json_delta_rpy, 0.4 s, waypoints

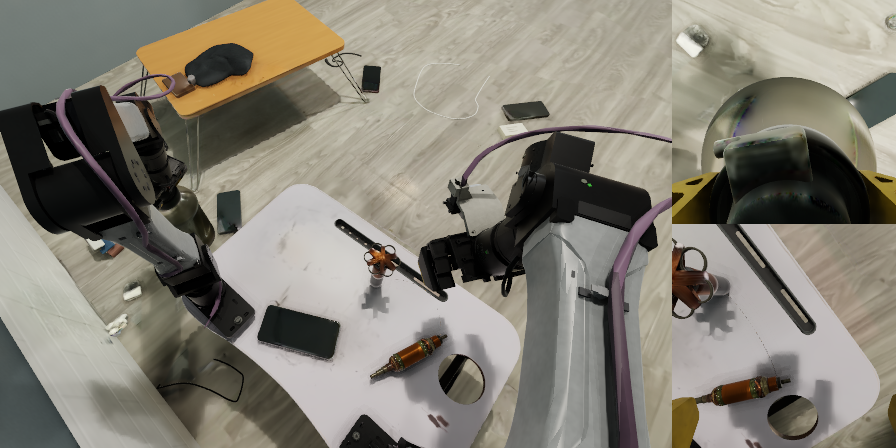R 272 -118 450, 14 20 -97, 81 -59 -1, 93. L 77 472 291, -12 26 -96, 93 36 -2, 64. Camera 0 -101 914, 38 32 -87, 65 -76 0

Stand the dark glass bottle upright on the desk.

{"right": {"position": {"x": 0.2, "y": -0.3, "z": 0.0}, "rotation": {"roll": -0.1, "pitch": -0.1, "yaw": 0.0}, "grip": 1.00}, "left": {"position": {"x": 29.7, "y": -35.2, "z": 188.1}, "rotation": {"roll": 0.6, "pitch": -0.4, "yaw": -20.5}, "grip": 0.25}}
